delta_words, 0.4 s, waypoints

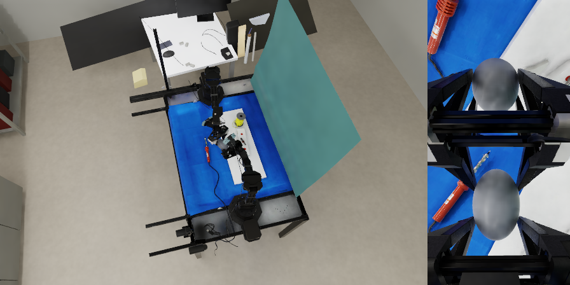R 86 1751 844, -50 67 55, 74 0 68, 57. L 44 1747 890, 10 99 -11, 74 0 67, 56. Camera 1864, 0 89 45, 100 0 0

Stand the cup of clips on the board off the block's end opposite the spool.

R up 1 away 1 tipaway 0 close 40 L left 2 up 1 away 1 cw 1 open 5
